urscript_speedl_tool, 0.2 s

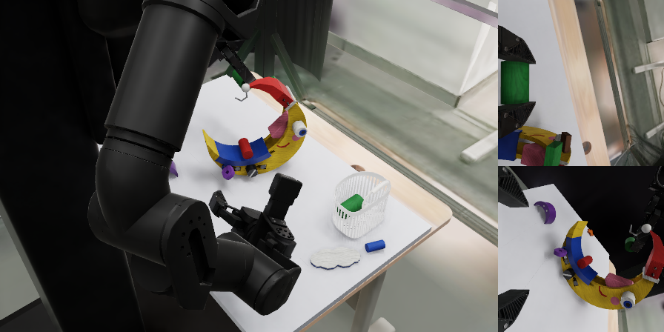R -12 795 752, -25 37 89, 88 46 5, 106. L -2 710 1100, 49 84 21, 40 0 -92, 56. Camera 898, 0 68 73, 100 0 0

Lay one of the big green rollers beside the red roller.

speedl(in_tool([0.000, 0.000, 0.000, 0.00, 0.00, 0.00]), a=5) # right
rq_move(4) # right
speedl(in_tool([-0.067, 0.077, -0.040, -0.07, 0.18, 0.07]), a=5) # left
rq_move(220) # left
